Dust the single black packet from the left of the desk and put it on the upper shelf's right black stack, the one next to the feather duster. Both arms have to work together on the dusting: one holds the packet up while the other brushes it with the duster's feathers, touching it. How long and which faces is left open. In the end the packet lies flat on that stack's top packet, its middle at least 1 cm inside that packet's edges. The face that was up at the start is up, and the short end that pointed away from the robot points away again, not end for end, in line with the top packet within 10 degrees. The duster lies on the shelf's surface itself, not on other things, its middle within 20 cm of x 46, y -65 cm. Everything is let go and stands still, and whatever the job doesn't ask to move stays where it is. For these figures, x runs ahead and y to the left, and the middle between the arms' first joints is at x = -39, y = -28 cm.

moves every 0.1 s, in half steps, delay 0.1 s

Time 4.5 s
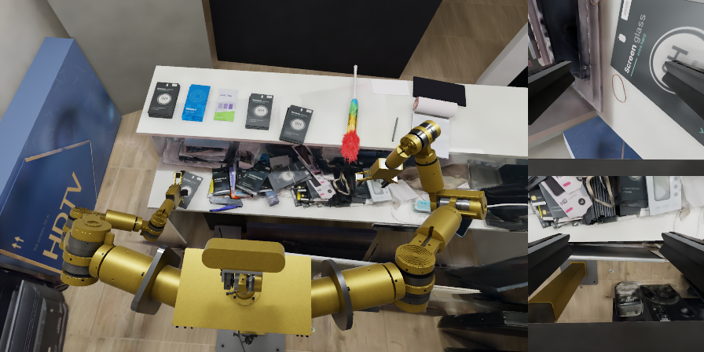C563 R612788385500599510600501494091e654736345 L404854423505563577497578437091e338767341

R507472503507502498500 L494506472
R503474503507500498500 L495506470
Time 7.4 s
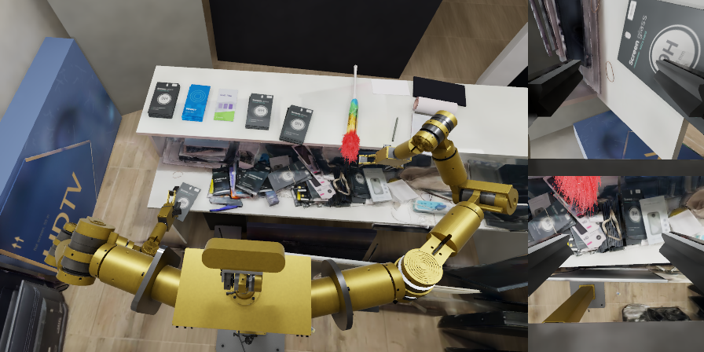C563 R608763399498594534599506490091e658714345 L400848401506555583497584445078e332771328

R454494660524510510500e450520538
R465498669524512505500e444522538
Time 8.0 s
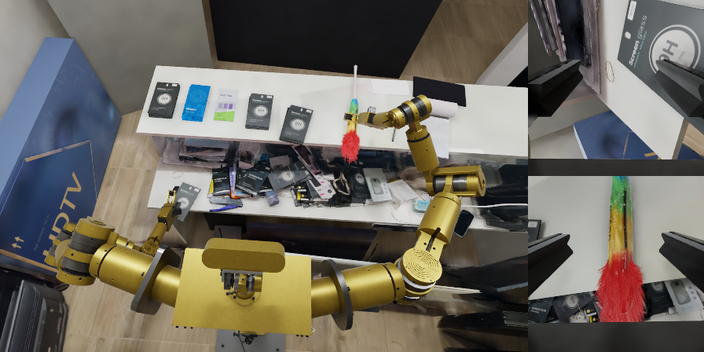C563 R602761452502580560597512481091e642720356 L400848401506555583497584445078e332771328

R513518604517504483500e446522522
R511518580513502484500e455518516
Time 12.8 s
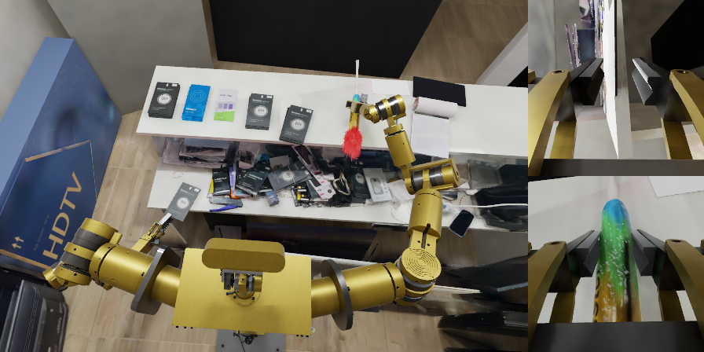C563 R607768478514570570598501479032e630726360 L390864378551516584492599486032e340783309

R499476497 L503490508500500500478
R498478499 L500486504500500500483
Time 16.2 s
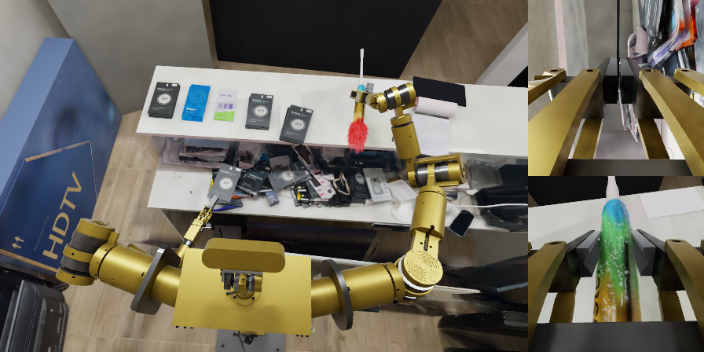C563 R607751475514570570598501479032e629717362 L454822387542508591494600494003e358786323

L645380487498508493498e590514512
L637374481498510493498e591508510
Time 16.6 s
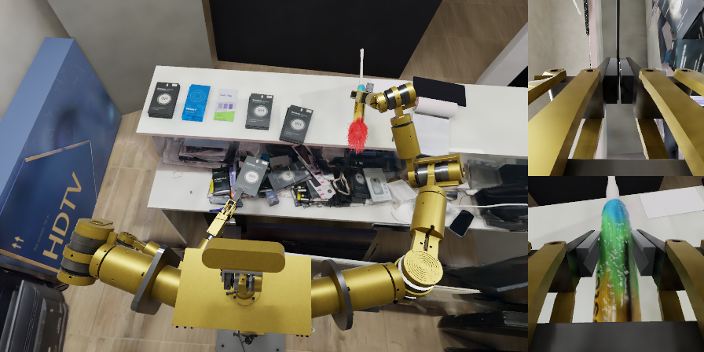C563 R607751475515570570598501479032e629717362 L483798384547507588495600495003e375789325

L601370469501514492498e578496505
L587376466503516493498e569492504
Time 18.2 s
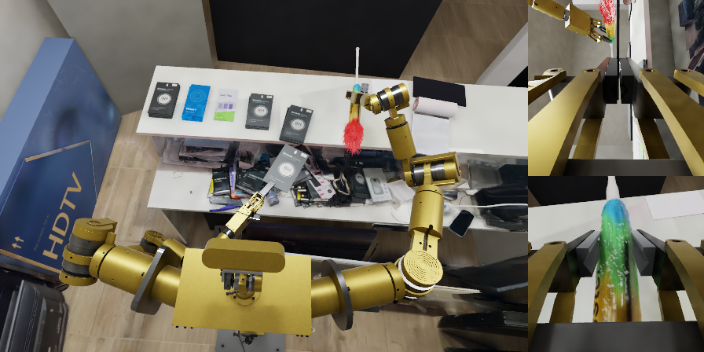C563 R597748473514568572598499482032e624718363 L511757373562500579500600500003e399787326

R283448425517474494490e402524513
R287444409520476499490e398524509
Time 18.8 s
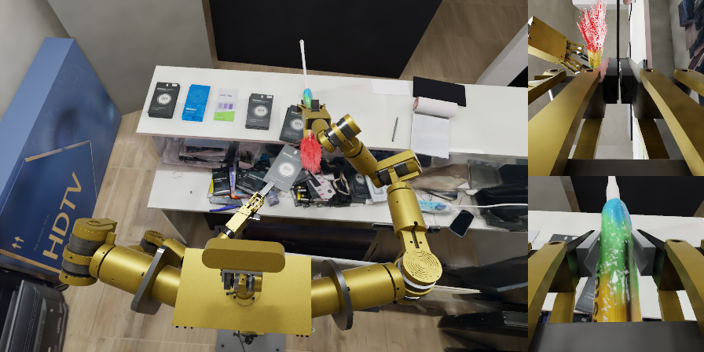C563 R544733449498554584600500503032e599724365 L511757373562500579500600500003e399787326

R490500494
hold
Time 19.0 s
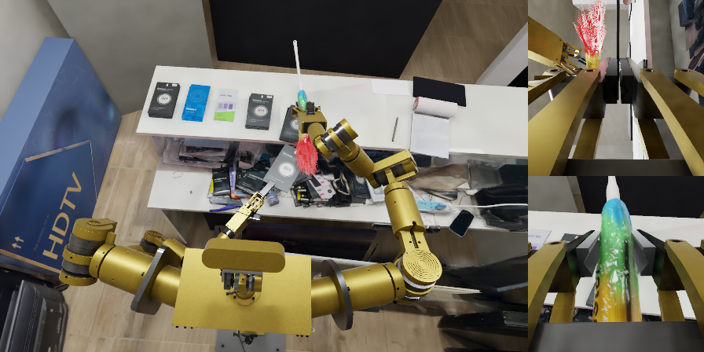C563 R541733447496552585600501505032e597724365 L511757373562500579500600500003e399787326

hold
hold
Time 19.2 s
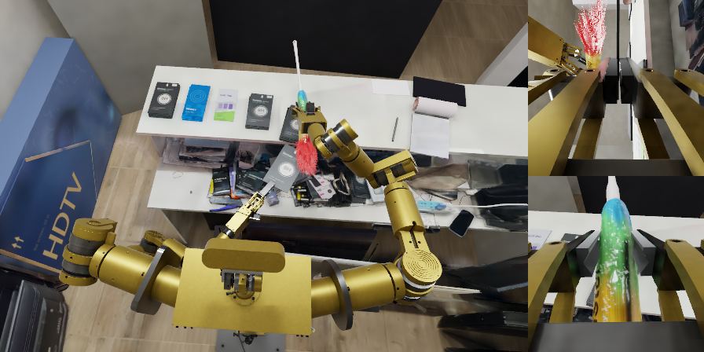C563 R541733447496552585600501505032e597724365 L511757373562500579500600500003e399787326

R502510501500514500490
R504520501500528500490
R491524494498528499490
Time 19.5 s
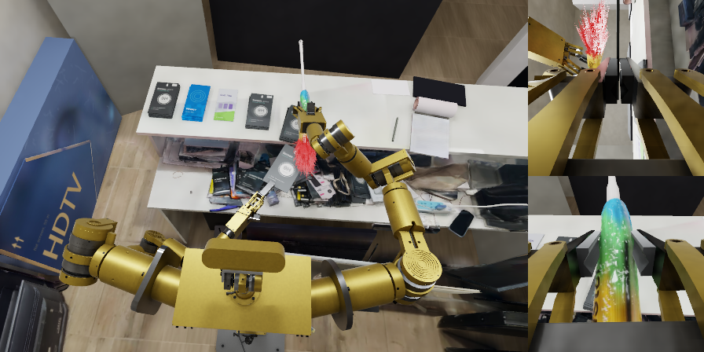C563 R543734448503552585600501496032e594724365 L511757373562500579500600500003e399787326

R490522494498528499490
R489522496500530500490
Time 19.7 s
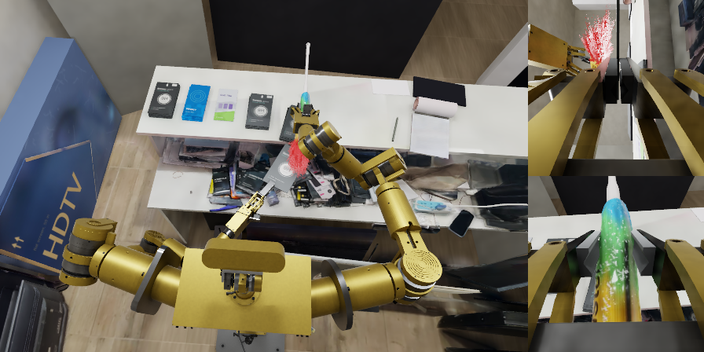C563 R543737448512553584599501485032e587724364 L511757373562500579500600500003e399787326

R489524496501530498490
R491516494499528497490
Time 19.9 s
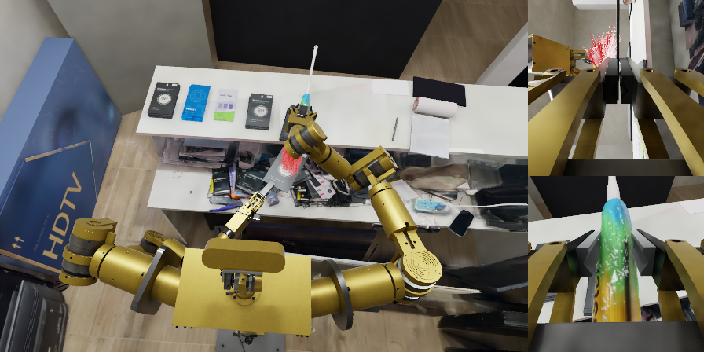C563 R543739448523552582596501473032e579723362 L511757373562500579500600500003e399787326

R491506494498530499490
R491500494500522500490
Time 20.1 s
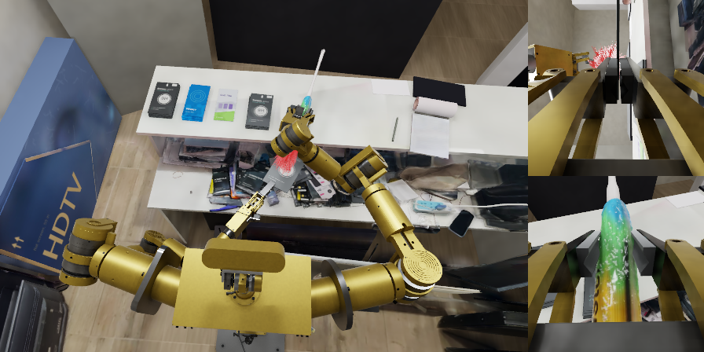C563 R544741448532552579592500462032e572721359 L511757373562500579500600499003e399787326

R488500493500514500490
R494502498500496500490
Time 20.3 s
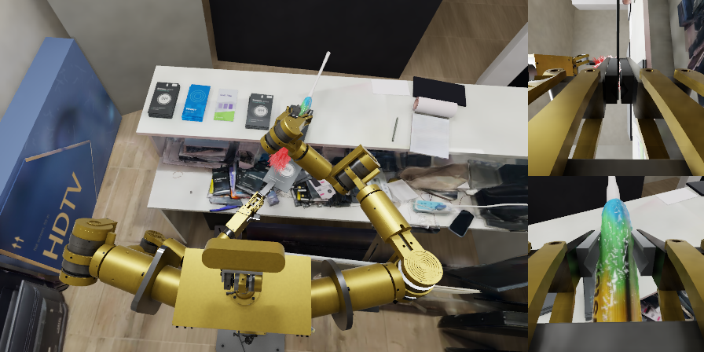C563 R543741447538552576589500455032e566718357 L511757373562500579500600499003e399787326

R492500499500476500490
R505502504500472500490
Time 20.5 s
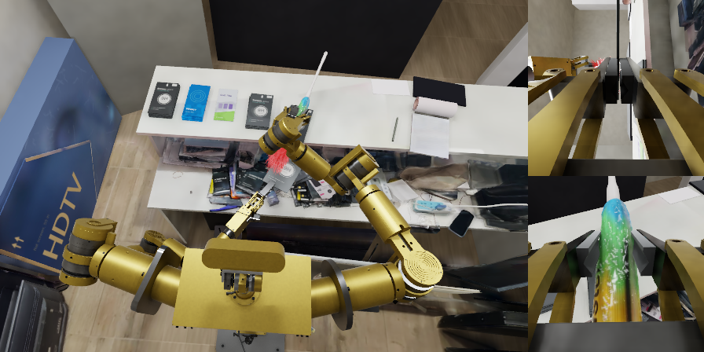C563 R540740447534553578591501459032e567719357 L511757373562500579500600499003e399787326

R509506504500470500490
R509504504500472500490
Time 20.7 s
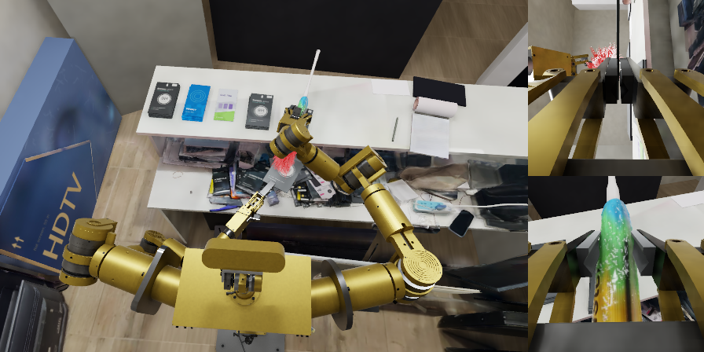C563 R540740447525553581595501470032e574722360 L511757373562500579500600499003e399787326

R511506504500474500490
R509504504500498500490
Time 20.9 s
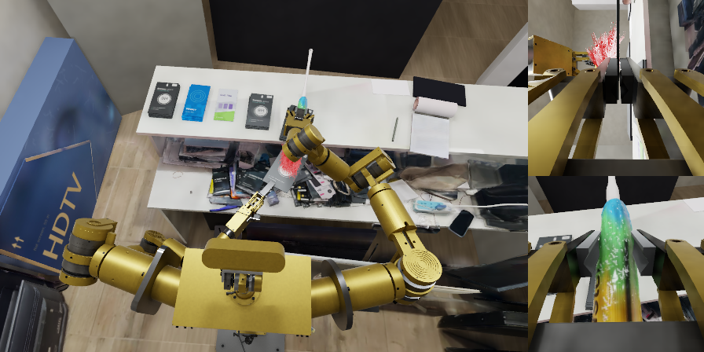C563 R540741447516553583598500481032e581725362 L511757373562500579500600499003e399787326

R512504503500522500490
R493502495500528500490
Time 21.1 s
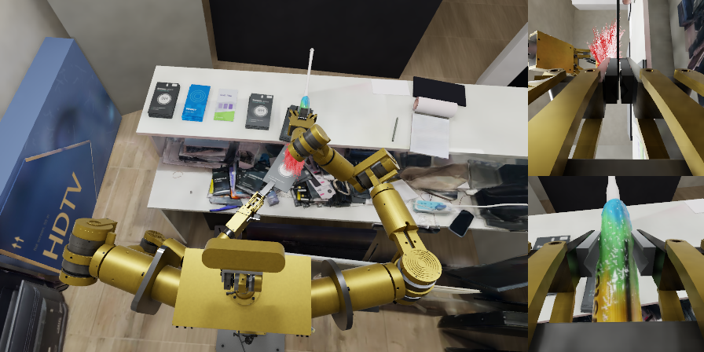C563 R543742448519553583597501478032e582726362 L511757373562500579500600499003e399787326

R491502494500530500490
R491500494500528500490
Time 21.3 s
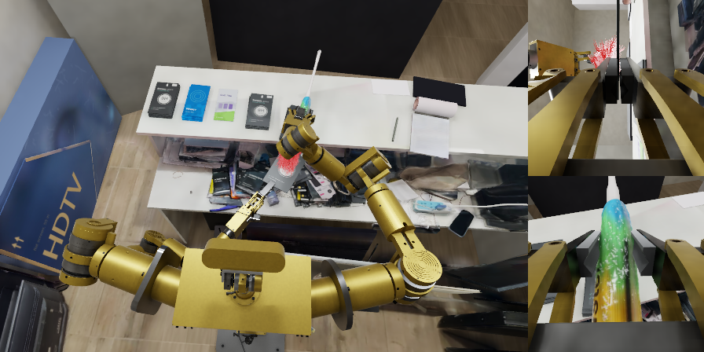C563 R543742448528553580594501466032e575723360 L511757373562500579500600499003e399787326

R491500496500526500490
R491500496500502500490
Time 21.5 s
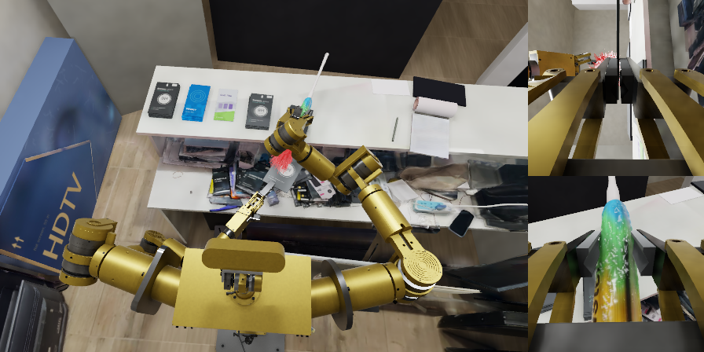C563 R544742448537552577590501456032e568720358 L511757373562500579500600499003e399787326

R487500495498478499490
R503504503500472500490e581524530
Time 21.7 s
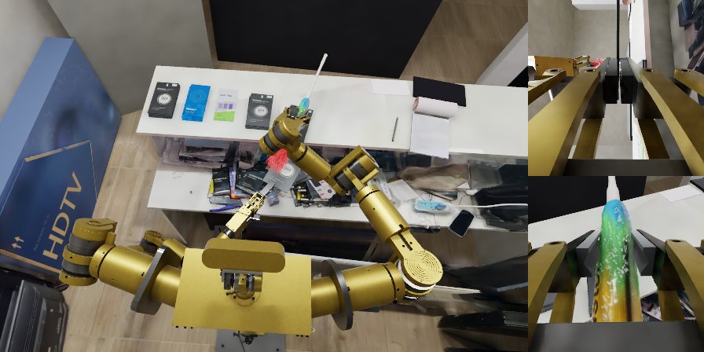C563 R541742447534553578591501459032e567720358 L511757373562500579500600499003e399787326

R507504505500470500490e590524529
R513500505501470498490
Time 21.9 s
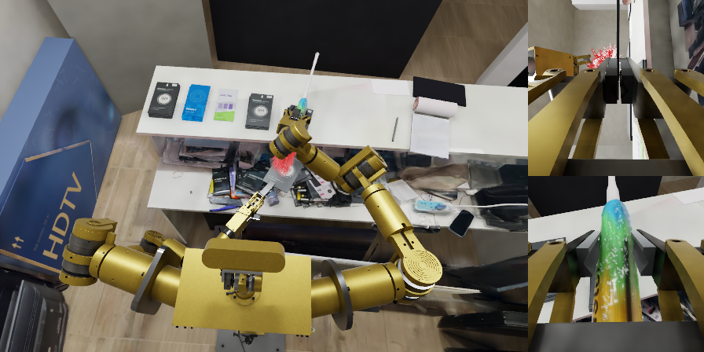C563 R540742447525553581595501470032e575722360 L511757373562500579500600499003e399787326

R511504504503474499490
R511504504502498501490
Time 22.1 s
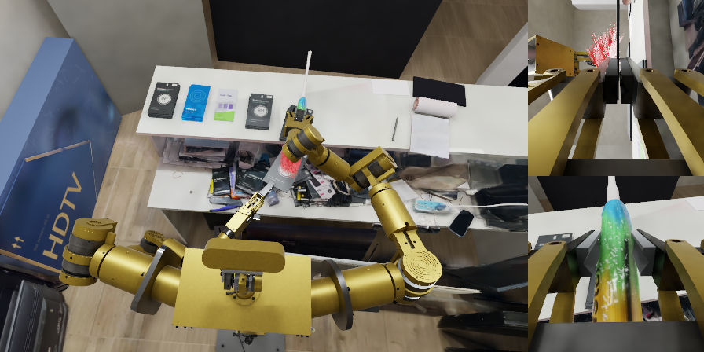C563 R540742447516553583598500481032e583725362 L511757373562500579500600499003e399787326

R510504502500522500490
R495502496498528499490
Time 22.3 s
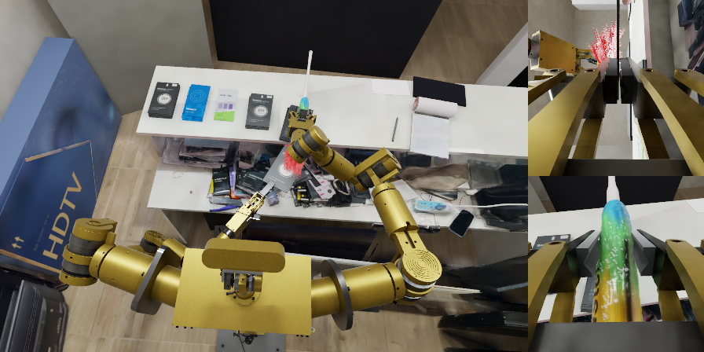C563 R543743448521552583597501475032e582725362 L511757373562500579500600499003e399787326

R491502494500530500490
R491502494500528500490
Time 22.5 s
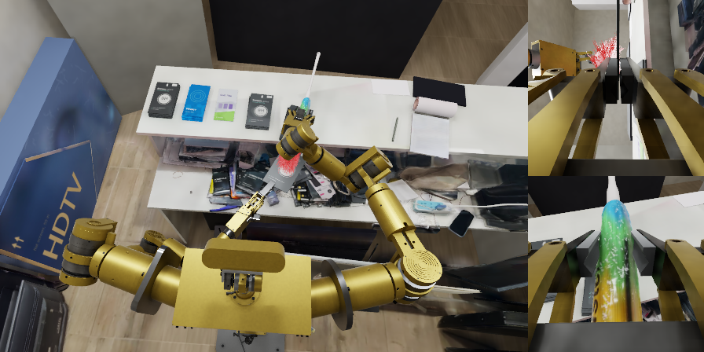C563 R543743448528553580594501466032e576723361 L511757373562500579500600499003e399787326

R490502494498526499490
R491500496500502500490
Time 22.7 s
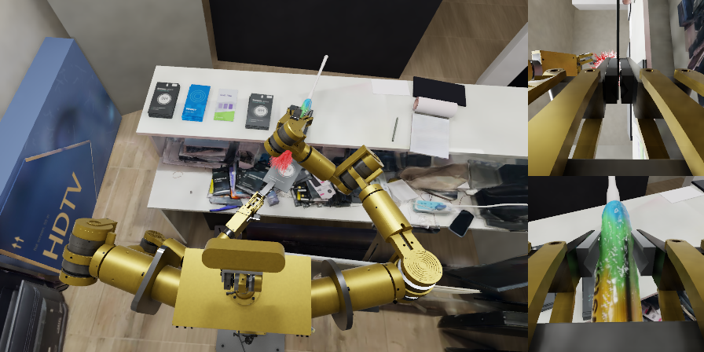C563 R544744448539553576589501454032e568720358 L511757373562500579500600499003e399787326

R489500496500478500490
R505494504500472500490
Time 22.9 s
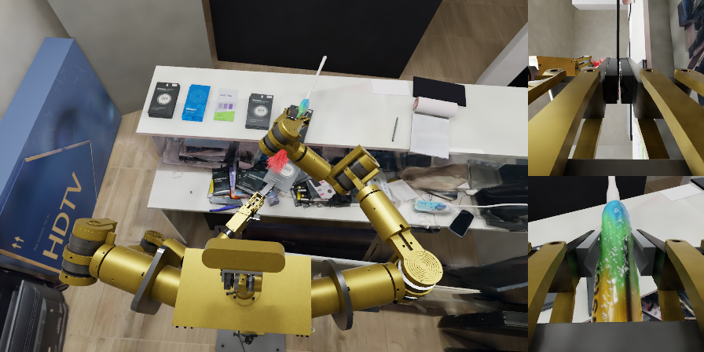C563 R541743447532553579592501462032e570721359 L511757373562500579500600499003e399787326

R507484505500470500490
R509476504500470500490
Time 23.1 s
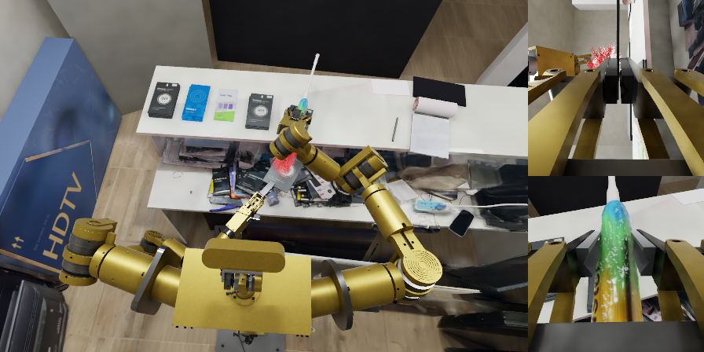C563 R540742447525553581595501470032e575722361 L511757373562500579500600499003e399787326

R509476504502472501490
R509474506502476501490
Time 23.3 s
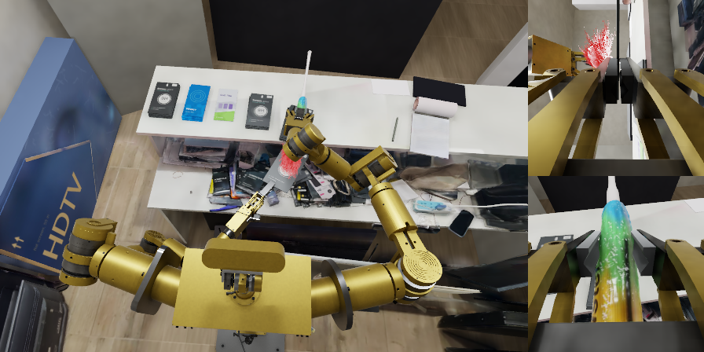C563 R540740446515553583598500482032e583723363 L511757373562500579500600499003e399787326

R509474504500476500490
R506472502500476500490
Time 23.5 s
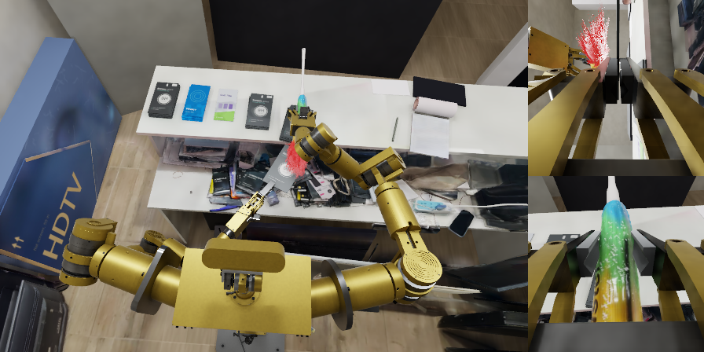C563 R540738446507553584600500491032e589724364 L511757373562500579500600499003e399787326

R507472503502476501490
R507484503502486501490
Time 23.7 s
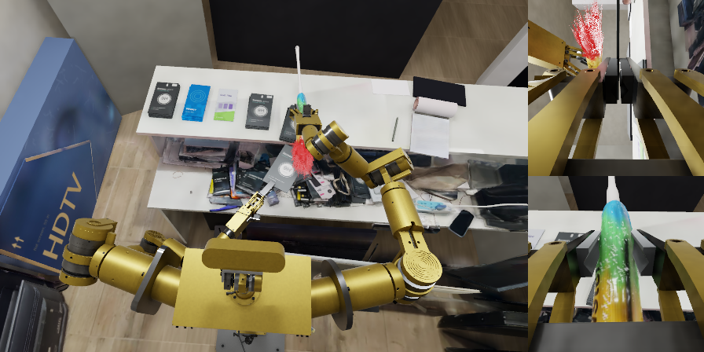C563 R540735446499553585600500501032e595723365 L511757373562500579500600499003e399787326

R511496504
hold
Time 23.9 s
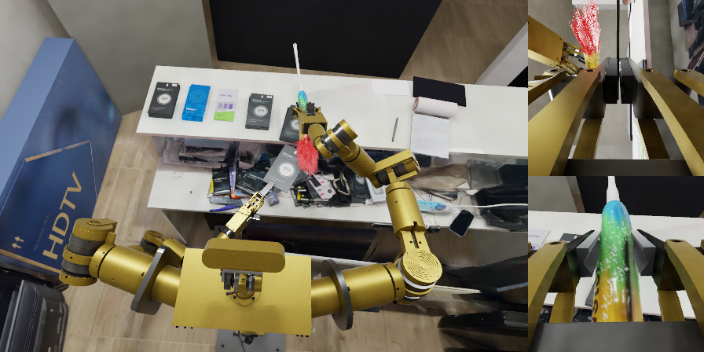C563 R541733447496552585600501504032e599723365 L511757373562500579500600499003e399787326

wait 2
R500500504e498502499
R507500520497500501490e498508499
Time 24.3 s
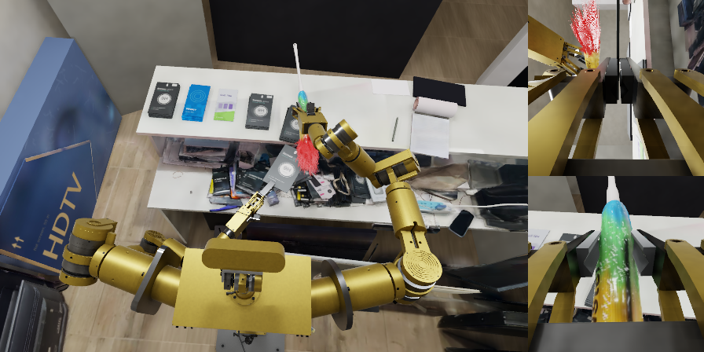C563 R541733447496552585600500504032e599724365 L511757373562500579500600499003e399787326

R517502539494498504490e496520499
R529508557493498506490e499530497
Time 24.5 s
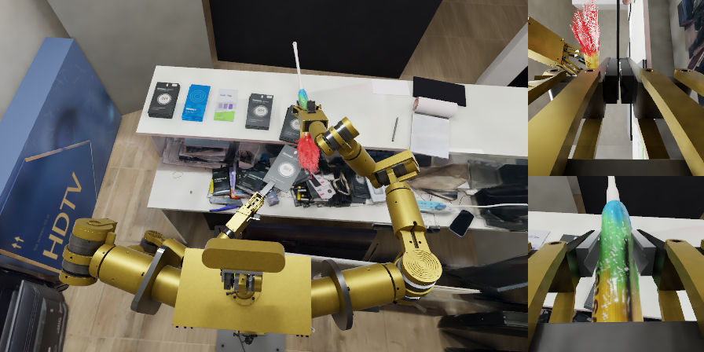C563 R542733450495553585600501506032e599725365 L511757373562500579500600499003e399787326

R547520570493502506490e500538494
R571532582491504505490e500544494
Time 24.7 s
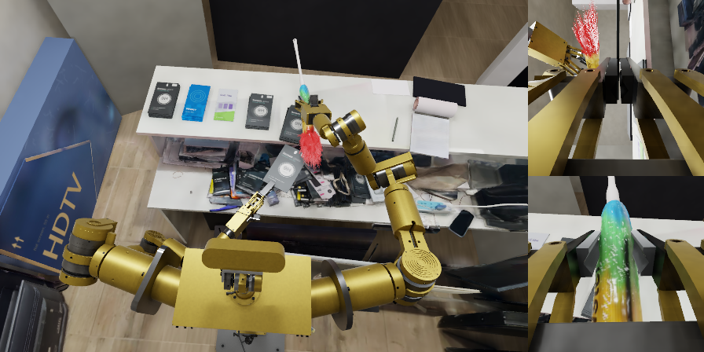C563 R545733457493554584600503507032e598728365 L511757373562500579500600499003e399787326

R593548586491504505490e504548491
R615568584490506504490e508552490
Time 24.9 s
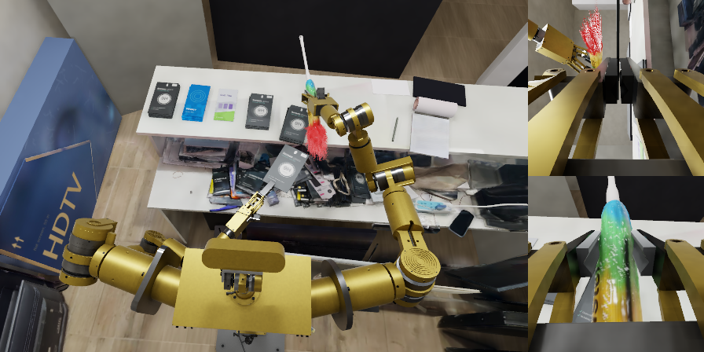C563 R553735466493556583600504506032e598732364 L511757373562500579500600499003e399787326

R633588576488506502490e509550488
R640602564489508500490e510548487
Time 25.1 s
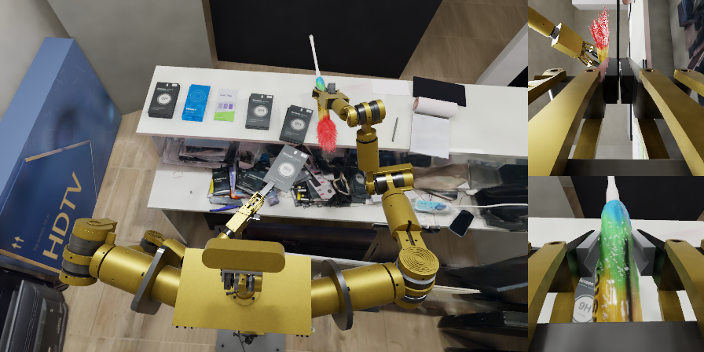C563 R565742475494558581600504505032e599737363 L511757373562500579500600499003e399787326

R642612548488510497490e511546487
R632610531488508497490e511538487
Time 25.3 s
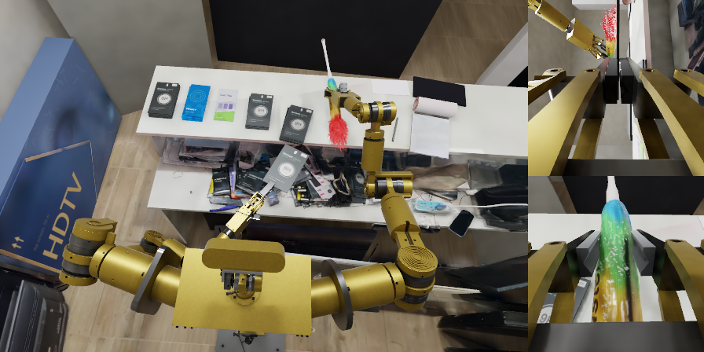C563 R580752482497561579600503502032e600742362 L511757373562500579500600499003e399787326

R613598519490506498490e511532489
R587580509493506497490e508524490
